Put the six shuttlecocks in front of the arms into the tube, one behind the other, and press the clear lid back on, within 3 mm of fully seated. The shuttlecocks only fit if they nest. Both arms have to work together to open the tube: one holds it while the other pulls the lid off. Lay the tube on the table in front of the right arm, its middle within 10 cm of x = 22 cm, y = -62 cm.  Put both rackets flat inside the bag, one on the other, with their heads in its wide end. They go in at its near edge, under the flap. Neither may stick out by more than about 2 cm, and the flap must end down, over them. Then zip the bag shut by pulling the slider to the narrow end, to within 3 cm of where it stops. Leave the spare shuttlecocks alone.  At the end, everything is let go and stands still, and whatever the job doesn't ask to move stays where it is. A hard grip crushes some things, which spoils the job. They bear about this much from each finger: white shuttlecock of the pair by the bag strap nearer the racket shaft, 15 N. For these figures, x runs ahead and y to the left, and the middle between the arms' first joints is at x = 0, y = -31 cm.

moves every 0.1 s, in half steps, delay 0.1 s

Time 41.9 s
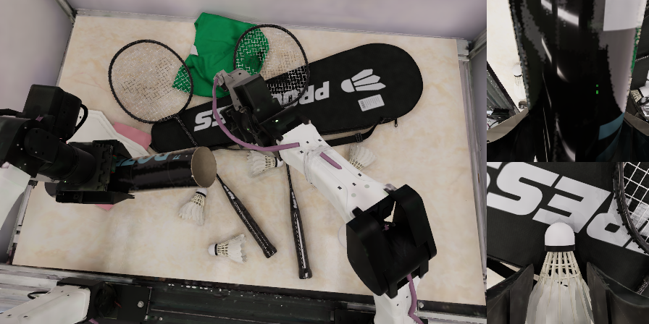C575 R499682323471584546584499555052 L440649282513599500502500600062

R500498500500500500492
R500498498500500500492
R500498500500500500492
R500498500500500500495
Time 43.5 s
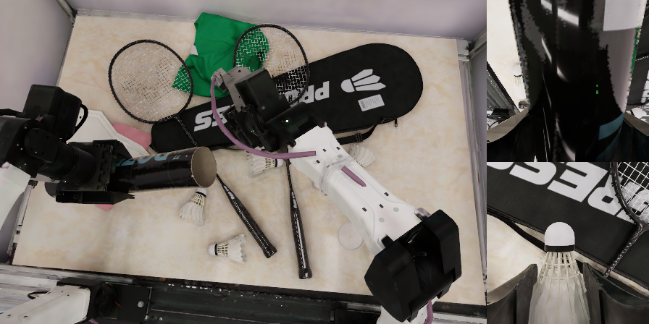C575 R501666315470585544579496561045 L440649282513599500502500600062

R511398451518448478500
R511386447522444476500
R509370447526442479500
R509364449528440479500
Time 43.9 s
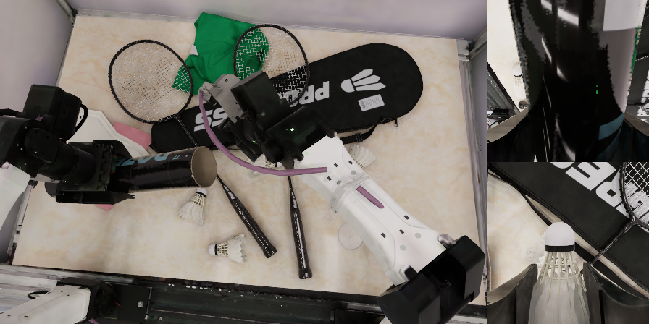C575 R501656308470586541564487576045 L440649282513599500502500600062

R511368449526440479500
R513376448526442477500
R514384444524442476500
R516386442523442474500
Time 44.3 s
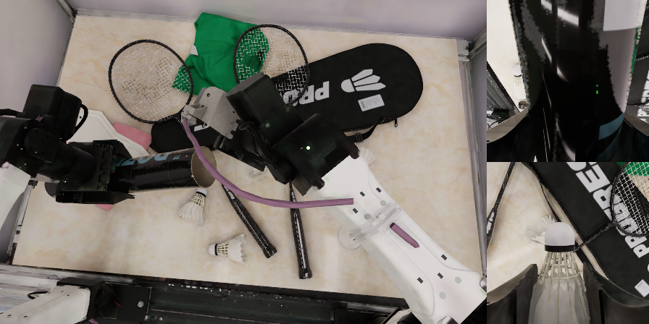C575 R501640301466584541541474587045 L440649282513599500502500600062

R518386440523440474500
R520386440523440474500
R522386439523442474500
R524388437521442474500
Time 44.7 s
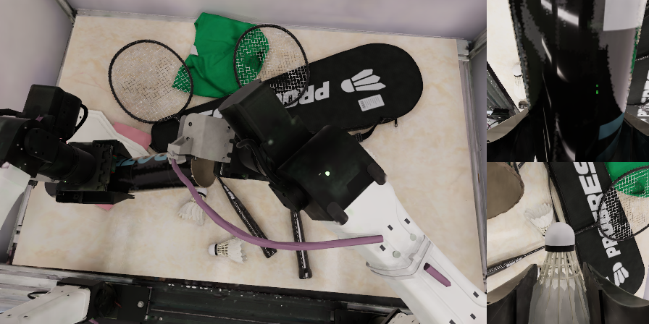C575 R501627293464585539513463592045 L440649282513599500502500600062

R522392437521442474500
R524396435521442472500
R509434447516454476500
R496472462510466479500
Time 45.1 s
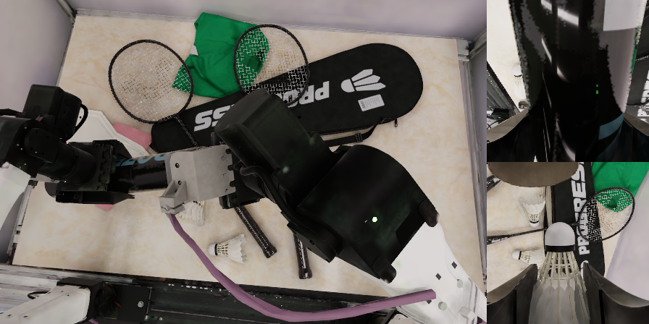C575 R501610284461583539487453587045 L440649282513599500502500600062

R486510479504478481500
R483518490502484484500
R480512498503488490500
R482506498503490492500
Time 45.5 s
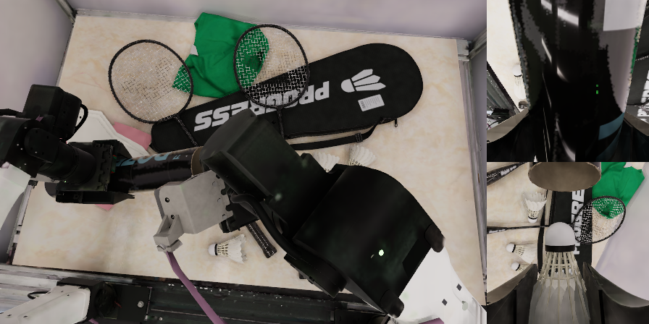C575 R499609280463585537474452584045 L440649282513599500502500600062

R482502500506490495500
R482500500506492495500
R482500498506492497500
R484500502504492498500
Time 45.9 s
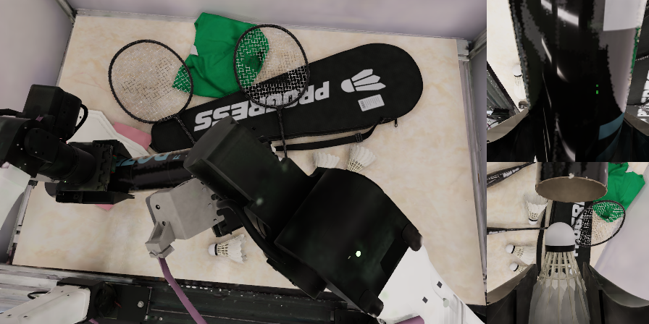C575 R496610279464586536471453583045 L440649282513599500502500600062

R488498503504494498500
R493496507504494500500
R494496505504496500500
R496496504504496500500
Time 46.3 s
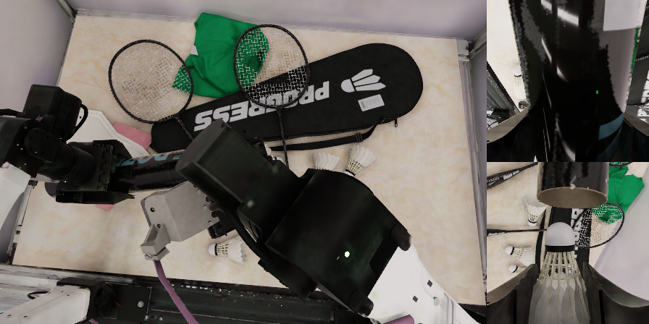C575 R495611279464586536470453583045 L440649282513599500502500600062

R496496504504496500500
R496496502
R496496502
R496496502
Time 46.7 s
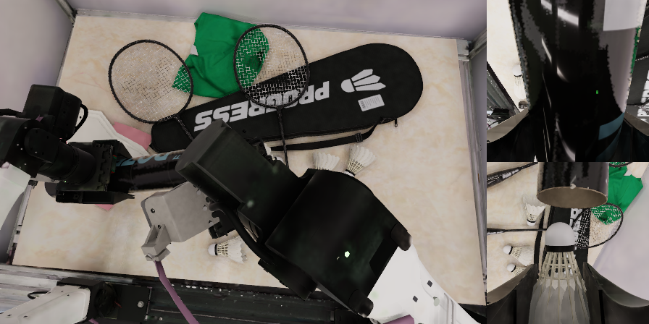C575 R495611279464586536469452582045 L440649282513599500502500600062

R498496502
R498496502
R498498502
hold
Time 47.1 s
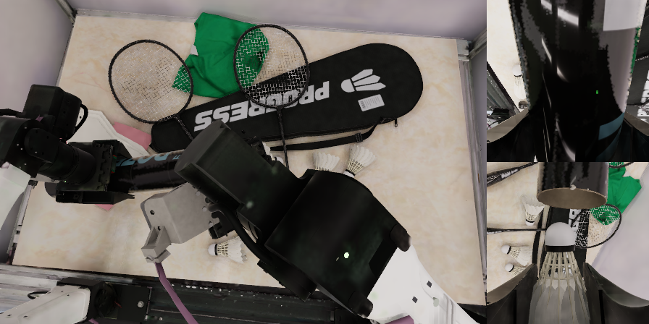C575 R495610279464586536468452581045 L440649282513599500502500600062

hold
hold
hold
hold
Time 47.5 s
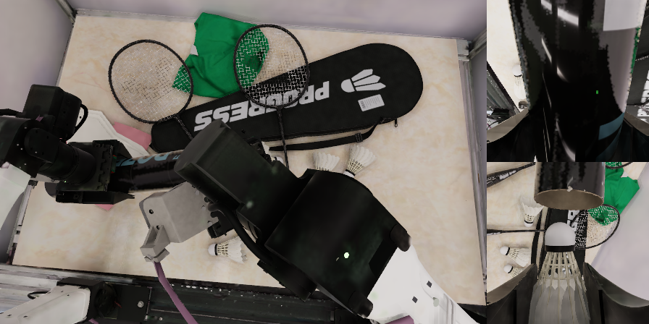C575 R494610280463585537468451581045 L440649282513599500502500600062

R484510500
R470518499
R460524498
R466526501
R470526503
R476522504
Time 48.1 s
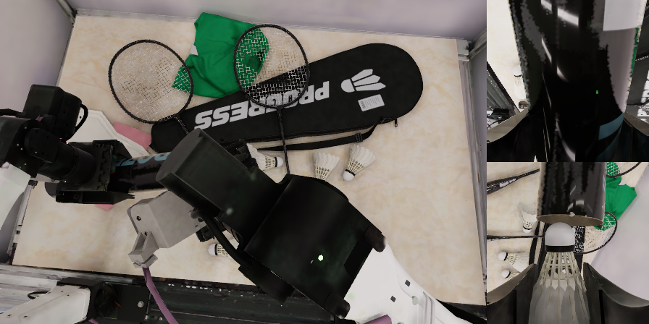C575 R490612279463585537466451580045 L440649282513599500502500600062

R476522502
R476524500
R478524502496504498500
R478522502496506498500
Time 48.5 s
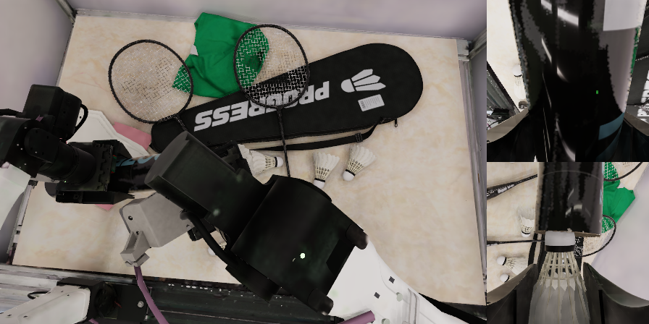C575 R487613279463585537466450580045 L440649282513599500502500600062

R478520502496506500500
R482514502
R490508499
R494504501
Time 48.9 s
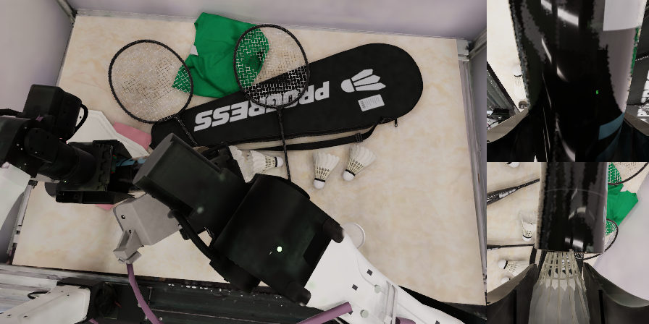C575 R484616279464586536465451580045 L440649282513599500502500600062

R496504500
R496506500
R496504500
R496504500
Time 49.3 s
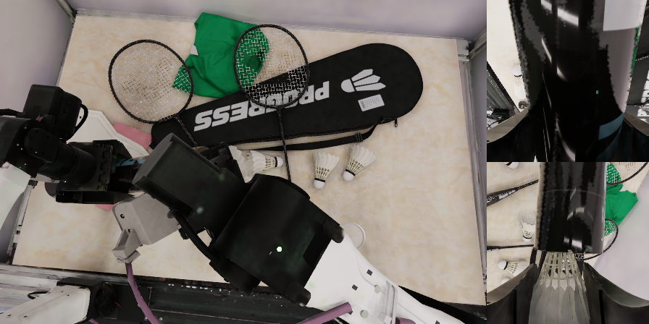C575 R484616279463585537467451581045 L440649282513599500502500600062

R496504500
hold
hold
hold
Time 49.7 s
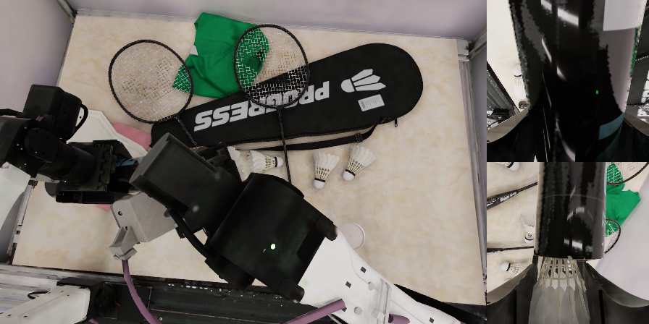C575 R483617280464586537468452582045 L440649282513599500502500600062

hold
hold
hold
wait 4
R502500498500498498534
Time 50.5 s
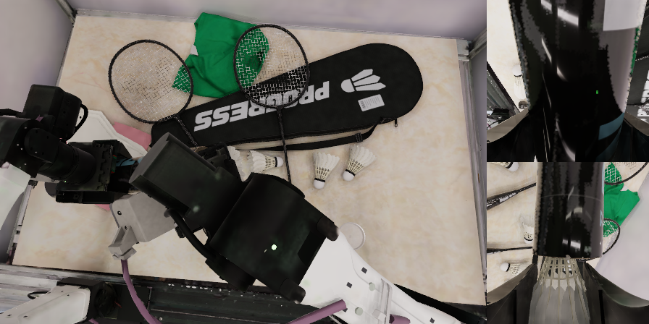C575 R483616280463585537468451582045 L440649282513599500502500600062

R502500498500498498534
R502502498500498498526
R502504498
R502504500
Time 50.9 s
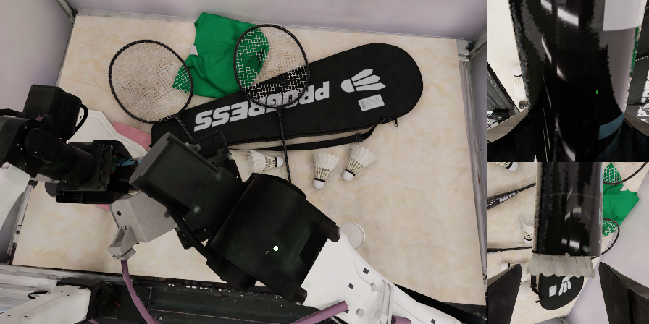C575 R483616280463585537469451581078 L440649282513599500502500600062

R502504500
R502504500
R502504500
R500504500
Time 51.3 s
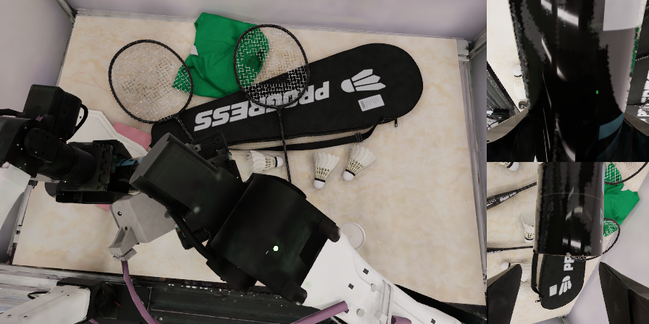C575 R484616279463586537468451581078 L440649282513599500502500600062

hold
hold
R529500489496502500500
R556498480492504503500
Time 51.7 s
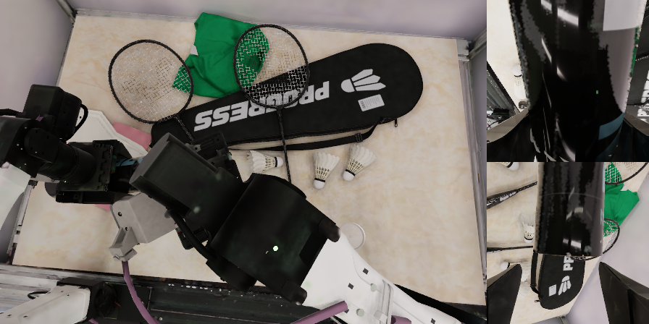C575 R484617279464586536468452581078 L440649282513599500502500600062

R570488475493504507500
R563480466492508519500
R549490463491510527500
R537520452485510528500
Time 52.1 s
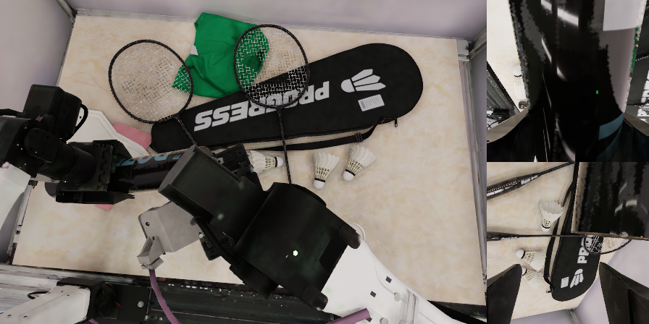C575 R494621274469590531466459585078 L440649282513599500502500600062

R515518468486510525500
R505524471485514528500
R501526472483516530500
R512544459479518528500
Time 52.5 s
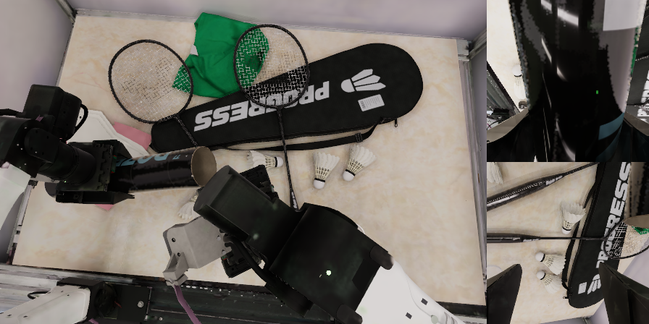C575 R499628267466591525469465588078 L440649282513599500502500600062

R507522469484516526500
R493522473485516528500
R483530474483516530500
R486554465477516528500
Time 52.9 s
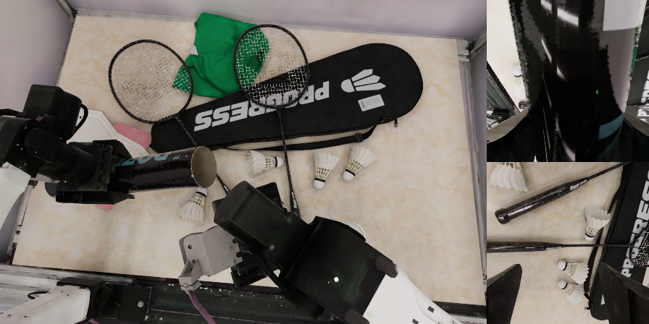C575 R502637261463591518475471592078 L440649282513599500502500600062

R487536473482514524500
R476530480484514526500
R464532484485516528500
R461552476481516528500
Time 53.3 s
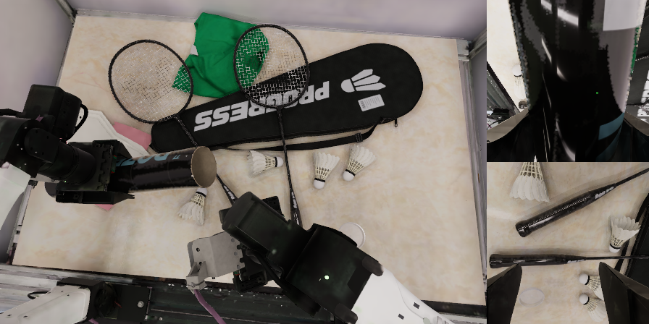C575 R502647256461591511480479596078 L440649282513599500502500600062

R468536481484514524500
R460534484484514526500
R450536485485512528500
R450550479483512526500
